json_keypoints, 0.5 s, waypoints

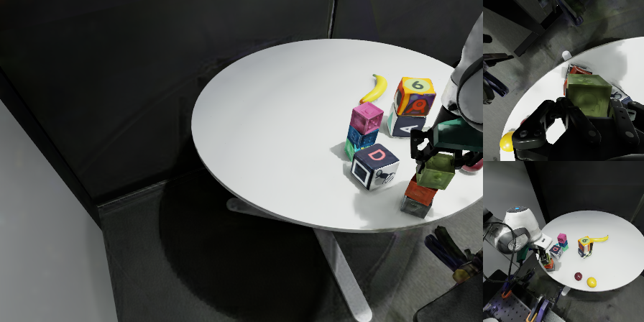R 391 23 135, 0 0 -100, 68 74 0, 49. Camera 142 544 655, 66 -24 -71, -43 -90 -9
{"arm": {"points": [390.9, 22.5, 254.5, 367.6, -2.6, 134.5, 414.0, 47.9, 134.5]}}

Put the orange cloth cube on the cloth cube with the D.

{"arm": {"points": [394.0, 23.6, 262.9, 356.7, -16.3, 143.3, 429.6, 63.1, 142.6]}}
